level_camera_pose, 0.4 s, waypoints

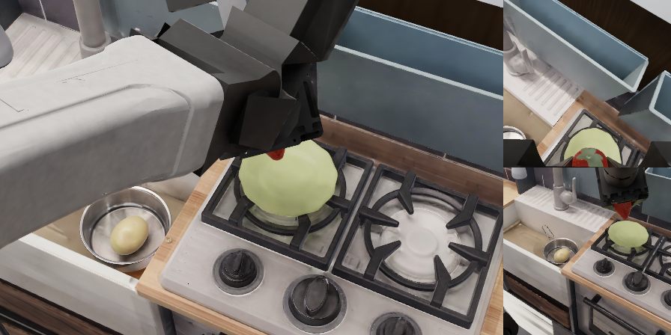R 14 518 413, 0 68 73, 97 -18 17, 35. Camera 631, 0 81 58, 100 0 0
R504630353500568573597482517035

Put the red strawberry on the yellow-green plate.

R509645355511570570599489495030
